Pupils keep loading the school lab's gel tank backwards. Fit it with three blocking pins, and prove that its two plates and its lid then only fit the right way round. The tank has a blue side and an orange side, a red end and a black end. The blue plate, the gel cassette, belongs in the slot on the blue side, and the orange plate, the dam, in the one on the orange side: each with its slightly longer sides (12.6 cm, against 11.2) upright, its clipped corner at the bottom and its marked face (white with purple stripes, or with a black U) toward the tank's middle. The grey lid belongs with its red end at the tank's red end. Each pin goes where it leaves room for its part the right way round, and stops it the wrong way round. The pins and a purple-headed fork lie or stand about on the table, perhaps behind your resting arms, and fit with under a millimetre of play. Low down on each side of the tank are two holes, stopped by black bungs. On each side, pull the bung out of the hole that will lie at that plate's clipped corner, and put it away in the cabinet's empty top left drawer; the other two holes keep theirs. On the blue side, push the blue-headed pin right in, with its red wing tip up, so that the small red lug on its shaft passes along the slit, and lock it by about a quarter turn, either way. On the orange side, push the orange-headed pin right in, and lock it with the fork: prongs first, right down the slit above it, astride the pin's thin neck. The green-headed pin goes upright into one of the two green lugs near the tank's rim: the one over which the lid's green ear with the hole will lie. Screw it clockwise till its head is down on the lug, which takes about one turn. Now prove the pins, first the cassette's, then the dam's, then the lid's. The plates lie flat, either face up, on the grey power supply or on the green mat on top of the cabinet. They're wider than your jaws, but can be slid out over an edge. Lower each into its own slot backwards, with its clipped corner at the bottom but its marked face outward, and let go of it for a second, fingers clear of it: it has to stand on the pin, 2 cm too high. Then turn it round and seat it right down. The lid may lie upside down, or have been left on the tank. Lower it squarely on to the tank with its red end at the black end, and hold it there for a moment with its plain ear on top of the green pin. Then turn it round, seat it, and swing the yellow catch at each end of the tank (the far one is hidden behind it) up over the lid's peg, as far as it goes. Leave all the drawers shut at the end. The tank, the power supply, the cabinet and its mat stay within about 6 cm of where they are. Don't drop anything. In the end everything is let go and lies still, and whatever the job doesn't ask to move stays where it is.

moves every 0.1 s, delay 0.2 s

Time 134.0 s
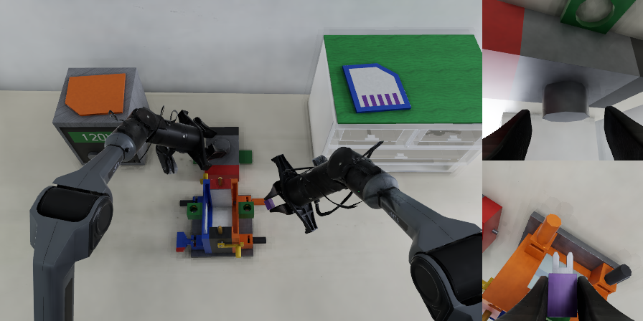C560 R516694335445583507535531412020 L490701379565571526461503592055

R487490512483512517490
R485492510482512517490
R483493508482511517490
R481496504483509516490
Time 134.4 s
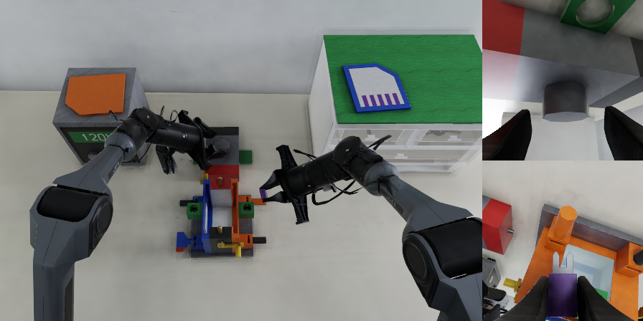C560 R512694339432574503517519403020 L490701379565571526461503592055

R482497501485507514490
R484497499487506512490
R488495499491504509490
R492496499494502507490
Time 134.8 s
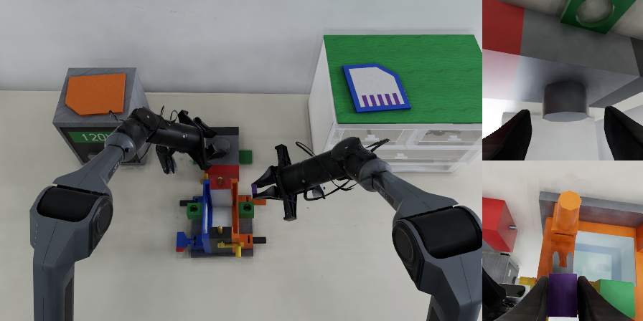C560 R507696341423564499505505400020 L490701379565571526461503592055

R494498498496500505490
R494500497497499504490
R495501497497499504490
R495501497497499504490
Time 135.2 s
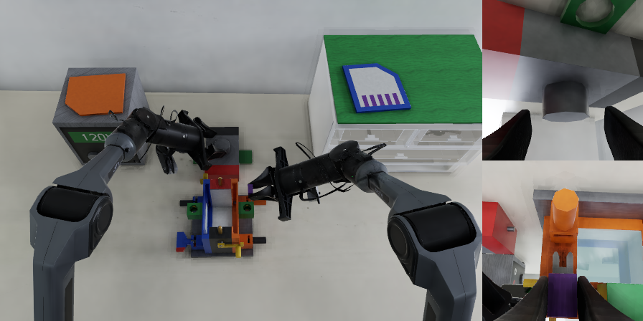C560 R506697341421561499501500400020 L490701379565571526461503592055

R495499497498499504490
R496496497499499503490
R496494496499498503490
R497494496499498503490
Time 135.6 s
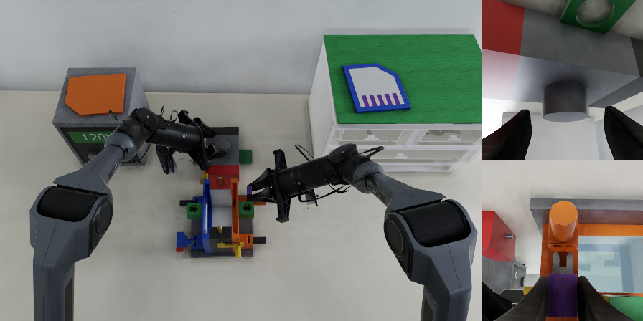C560 R505699341420560499500498400020 L490701379565571526461503592055

R497494496499498502490
R497494496499498502490
R497495496
R498495498
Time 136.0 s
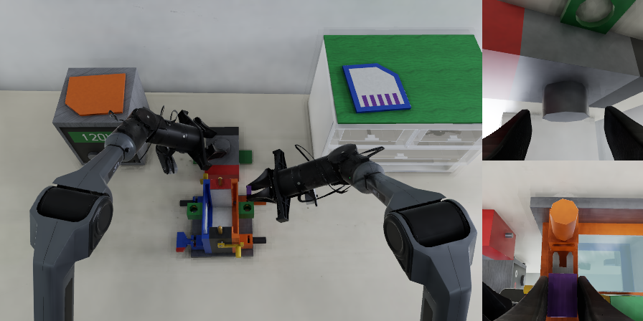C560 R505699341419559499500498400020 L490701379565571526461503592055

R499496499
R499497500
R499498501
R499498501
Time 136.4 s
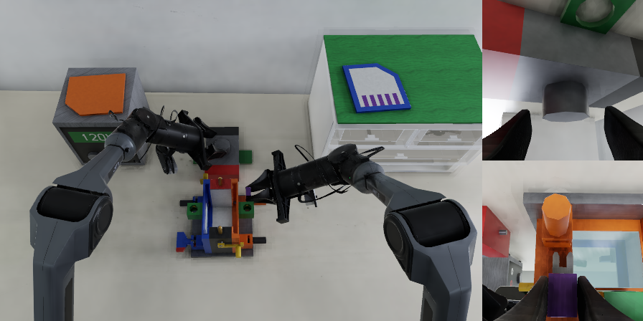C560 R504698340419558497502497400020 L490701379565571526461503592055

R500498501
R500498501
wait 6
R500503502
R499506503
R499506503
R500507501
R501507500
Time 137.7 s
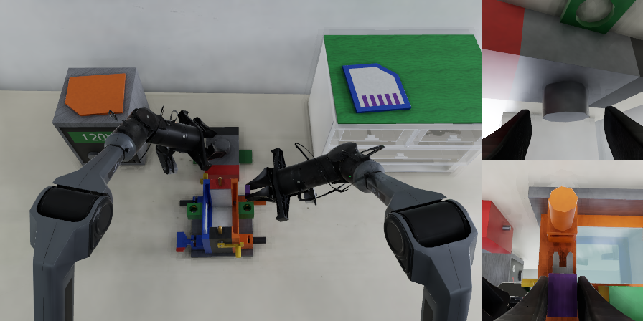C560 R504697341418558498502499400020 L490701379565571526461503592055

R501507500
R500507500
R500507500
R500505500
R500505500
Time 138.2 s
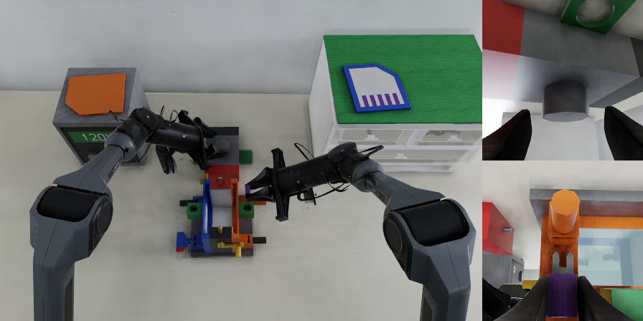C560 R504698341418558497502498400020 L490701379565571526461503592055

R500506501
R500507501
R501508501
R501508501
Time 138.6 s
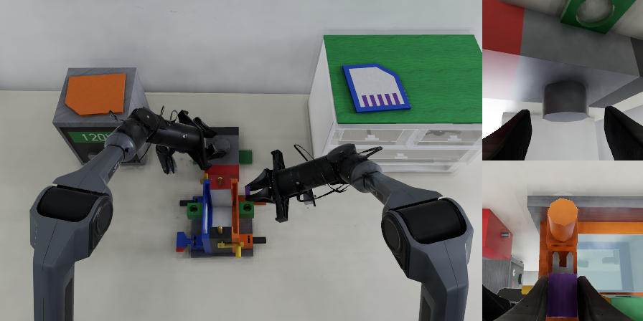C560 R504700341418558497502497400020 L490701379565571526461503592055

R501509501
R501510501
R501513500
R500500500500500500490
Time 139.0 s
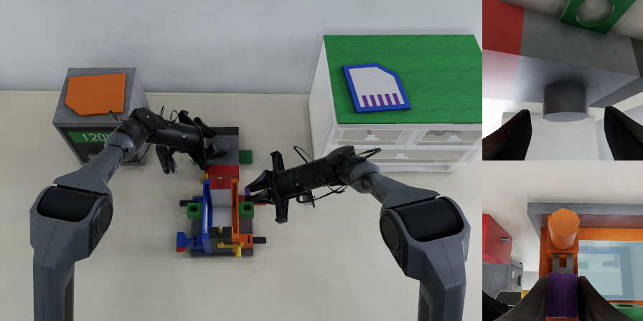C560 R504701341418557497502498400020 L490701379565571526461503592055

R500500500
hold
hold
R501502501
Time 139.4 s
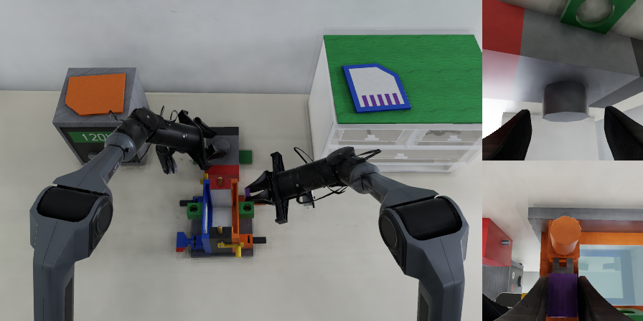C560 R504702341418557497502498400020 L490701379565571526461503592055

R503504502
R503504502
R502506501
R501508501
R502509501
R502510501
R502507501
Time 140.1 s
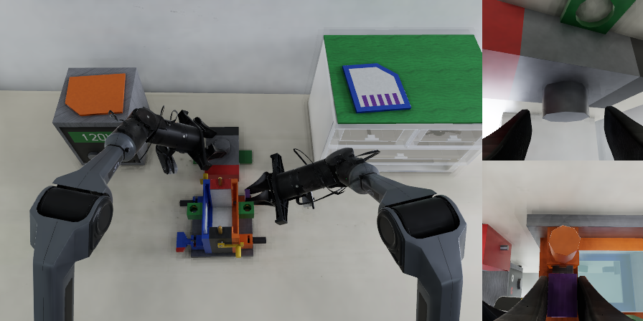C560 R504704341418557496503497400020 L490701379565571526461503592055

R502505501
R502504501
R502504501
R502504501
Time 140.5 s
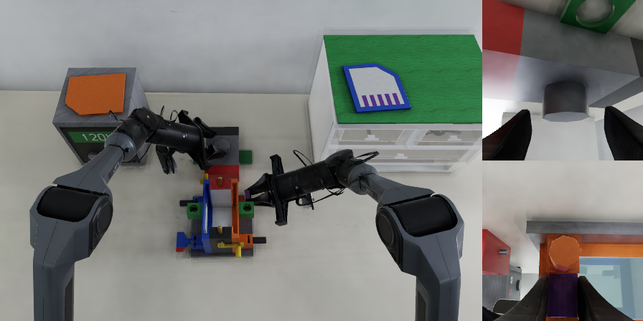C560 R504705341418557496503498400020 L490701379565571526461503592055

R502504501
R502504501
R502503501
R502503500
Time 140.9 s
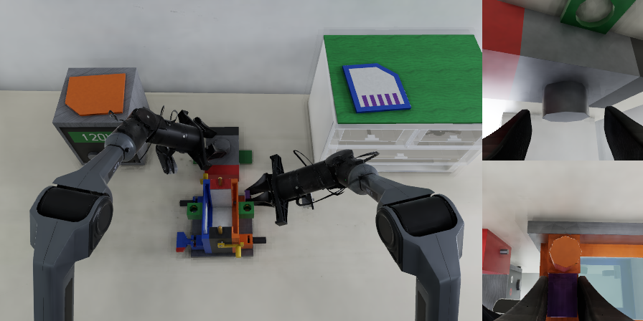C560 R504705341418557496503498400020 L490701379565571526461503592055

R502503501
R501503501
R501503500
R501503500
R501503501
R500501500 L492497493504504505500
R498499499500500500490 L485495486508507510500
R498499499500500500514 L479493480511510514500
R499499499500500500510 L476492480513510516500
R509493500500500500507 L477494479514511516500
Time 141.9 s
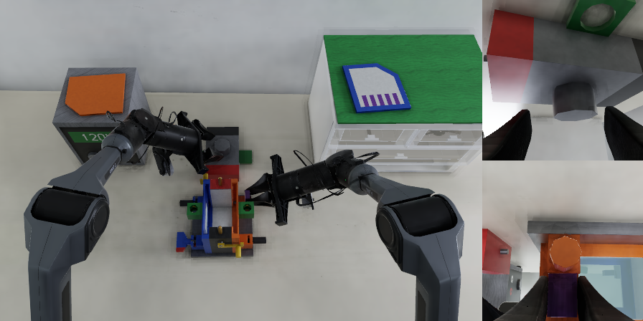C560 R504705341418556496503498400022 L487700374562575525468495595055

R518485499 L478495478514511517500
R526475495501500501500 L475499479514512517500
R530465489501500501500 L470501480513512517500
R519468488 L478502488509508512500
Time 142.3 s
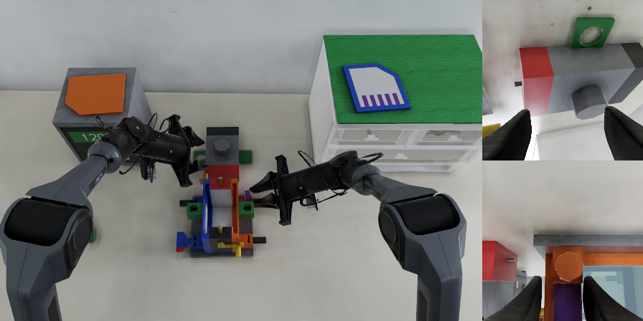C560 R510706343419558499499497400030 L479698366552580529483477596055

R516468481501499502500 L480503489507507511495
R516468474500501502500 L479503488507508511495
R518467470500502502500 L478503486507509511500
R519465469501503502500 L477503485508510511500
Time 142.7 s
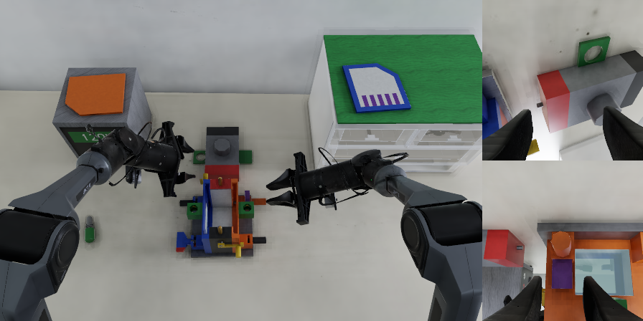C560 R518699339419559502495497400030 L473699360545584531497467594051

R519465468502504502500 L477503484508510512500
R518467468502504502500 L478503484508509512500
R518468467502505502500 L477503484507510512500
R518469466503506502500 L476504484507510513500
